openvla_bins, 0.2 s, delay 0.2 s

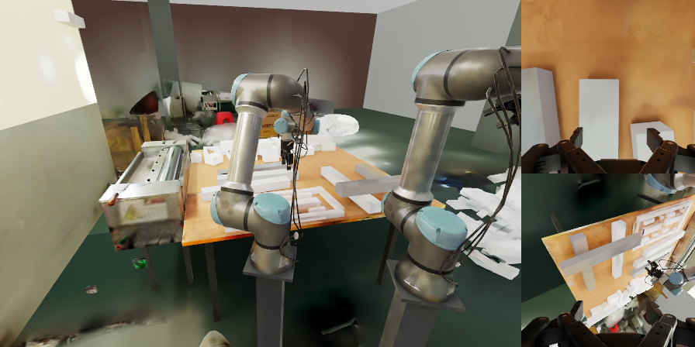R 832 -193 872, -49 33 81, -85 -40 -35, 88. L 149 -36 1409, 0 92 39, 23 38 -90, 88. Camera 597, -1 -92 -39

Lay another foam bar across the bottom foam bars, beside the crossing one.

128 128 128 128 128 128 255 104 132 125 128 128 128 255
